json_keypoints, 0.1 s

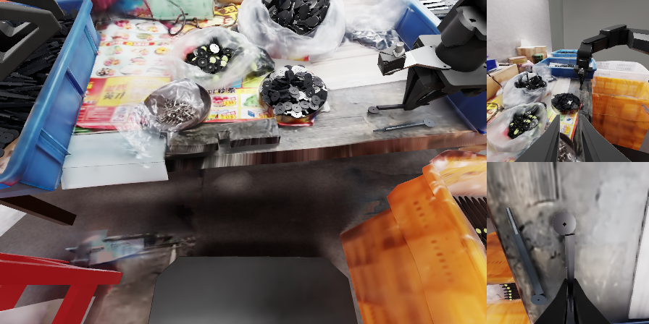R 494 -263 18, 5 0 -100, 100 6 5, 5. L 427 207 190, 30 -95 0, -95 -30 -1, 21. Base. Camera 216 26 292, 50 1 -87, 1 -100 0
{"right": {"points": [487.5, -262.9, 137.4, 480.9, -263.3, 17.0, 506.1, -261.9, 18.2]}, "left": {"points": [390.4, 321.0, 189.4, 407.3, 200.5, 189.8, 446.1, 212.8, 190.1]}, "base": [0.0, 0.0, 0.000]}

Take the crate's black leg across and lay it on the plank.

{"right": {"points": [487.9, -262.4, 136.1, 475.5, -263.2, 15.1, 514.3, -261.0, 17.4]}, "left": {"points": [390.6, 321.1, 189.5, 406.9, 200.4, 189.9, 446.5, 212.9, 190.1]}, "base": [-0.1, 0.1, 0.000]}
